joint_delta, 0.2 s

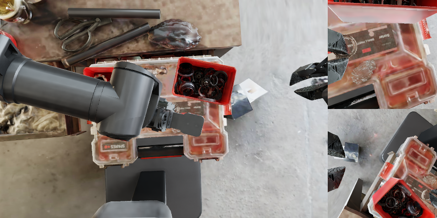R joints -38 -100 51 -109 -11 -26 76, 286 -415 185, -14 21 -97, 83 56 0, 18. L joints 100 170 77 -114 76 67 6, 217 -103 24, -7 -27 -96, -97 26 0, 8. Camera 260 -83 769, -3 0 -100, -4 -100 0

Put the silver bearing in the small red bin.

R500500500500500500500501 L452472541486562546479492
